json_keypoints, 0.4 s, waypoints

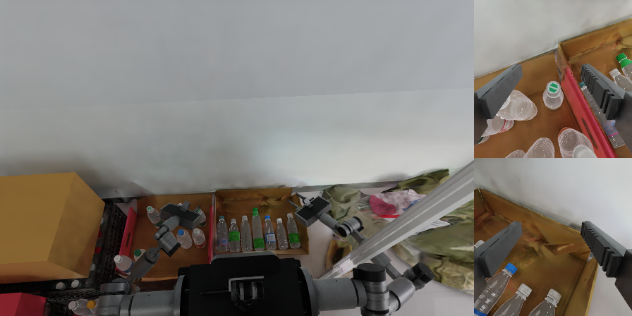R 487 -304 232, 75 46 -47, 52 -85 -1, 55. L 454 201 292, 65 -30 -70, -42 -91 0, 55. Camera -85 27 1486, 56 -4 -83, -7 -100 0
{"right": {"points": [397.2, -359.2, 288.2, 467.8, -271.7, 231.8, 506.9, -335.6, 231.4]}, "left": {"points": [375.9, 236.4, 376.1, 438.7, 166.8, 292.4, 469.8, 234.7, 292.6]}}

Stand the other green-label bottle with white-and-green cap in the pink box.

{"done": true}
